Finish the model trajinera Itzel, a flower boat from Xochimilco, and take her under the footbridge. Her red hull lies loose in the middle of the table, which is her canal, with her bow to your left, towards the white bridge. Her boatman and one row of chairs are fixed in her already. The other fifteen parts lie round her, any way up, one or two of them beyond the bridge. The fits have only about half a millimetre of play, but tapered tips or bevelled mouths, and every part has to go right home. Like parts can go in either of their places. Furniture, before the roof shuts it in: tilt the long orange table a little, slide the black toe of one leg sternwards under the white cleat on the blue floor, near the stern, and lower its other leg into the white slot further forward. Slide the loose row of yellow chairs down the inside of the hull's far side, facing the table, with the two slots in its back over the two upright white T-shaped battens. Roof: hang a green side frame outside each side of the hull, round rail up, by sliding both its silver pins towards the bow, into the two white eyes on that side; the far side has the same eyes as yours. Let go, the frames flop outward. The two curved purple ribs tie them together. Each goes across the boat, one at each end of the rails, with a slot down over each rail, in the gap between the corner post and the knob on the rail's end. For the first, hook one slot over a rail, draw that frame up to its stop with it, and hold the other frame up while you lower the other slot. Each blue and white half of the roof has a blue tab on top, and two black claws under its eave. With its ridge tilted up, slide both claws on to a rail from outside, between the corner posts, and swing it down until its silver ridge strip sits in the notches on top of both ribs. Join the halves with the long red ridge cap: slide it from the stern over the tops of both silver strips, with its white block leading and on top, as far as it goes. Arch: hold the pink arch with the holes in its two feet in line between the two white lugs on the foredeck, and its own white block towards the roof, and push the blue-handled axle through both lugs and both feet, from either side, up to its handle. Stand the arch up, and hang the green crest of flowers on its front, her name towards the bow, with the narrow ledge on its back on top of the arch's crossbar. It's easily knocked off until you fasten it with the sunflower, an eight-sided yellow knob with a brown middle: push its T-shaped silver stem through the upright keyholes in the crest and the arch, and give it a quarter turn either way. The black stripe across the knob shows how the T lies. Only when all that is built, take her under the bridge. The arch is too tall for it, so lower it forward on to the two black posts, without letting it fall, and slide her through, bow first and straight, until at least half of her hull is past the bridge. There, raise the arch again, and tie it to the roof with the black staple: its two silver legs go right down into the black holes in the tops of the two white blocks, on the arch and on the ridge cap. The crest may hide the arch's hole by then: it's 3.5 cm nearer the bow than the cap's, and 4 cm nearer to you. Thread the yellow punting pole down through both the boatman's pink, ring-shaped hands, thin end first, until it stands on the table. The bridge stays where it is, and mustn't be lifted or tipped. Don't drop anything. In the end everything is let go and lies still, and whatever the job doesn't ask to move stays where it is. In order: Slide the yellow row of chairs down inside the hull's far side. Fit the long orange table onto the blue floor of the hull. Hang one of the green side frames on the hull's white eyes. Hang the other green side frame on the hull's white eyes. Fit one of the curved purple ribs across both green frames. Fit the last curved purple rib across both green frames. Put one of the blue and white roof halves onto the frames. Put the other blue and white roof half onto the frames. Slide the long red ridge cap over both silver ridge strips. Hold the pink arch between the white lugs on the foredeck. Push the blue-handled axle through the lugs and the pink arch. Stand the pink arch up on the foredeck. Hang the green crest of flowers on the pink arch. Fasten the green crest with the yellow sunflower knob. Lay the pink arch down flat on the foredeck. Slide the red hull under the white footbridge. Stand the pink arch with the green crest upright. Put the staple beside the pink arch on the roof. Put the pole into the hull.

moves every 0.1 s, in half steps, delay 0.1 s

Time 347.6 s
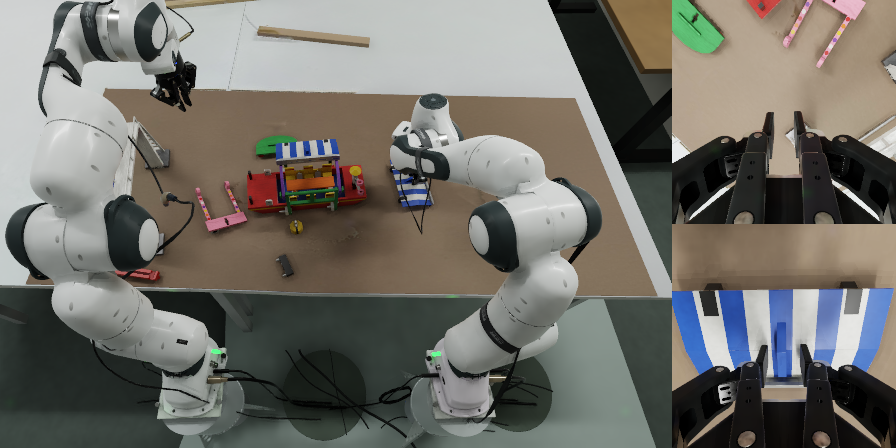C563 R569776430505600501485500599033e589654327 L407700434500600500445500416020e404650317

hold
hold
hold
R500500503500498500468
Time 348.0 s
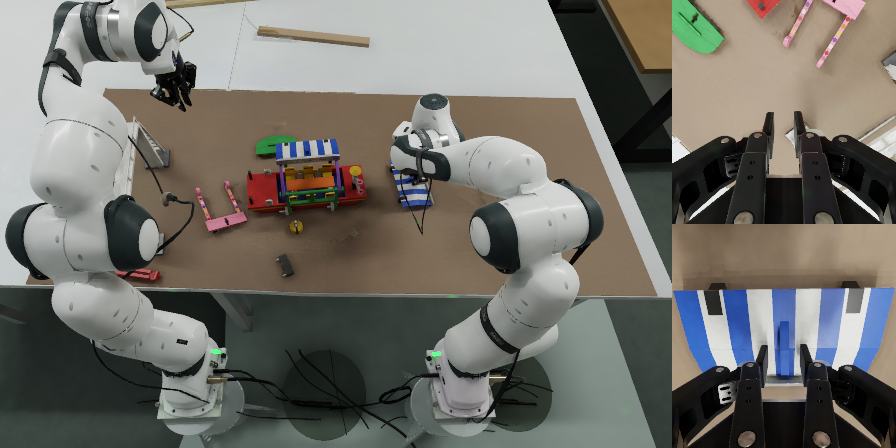C563 R569775430505600501485500599033e589654326 L407700434500600500445500416020e404650317

R500500503500498500468
R500500503500498500468
R499500501500498500483
R499500501500498500492
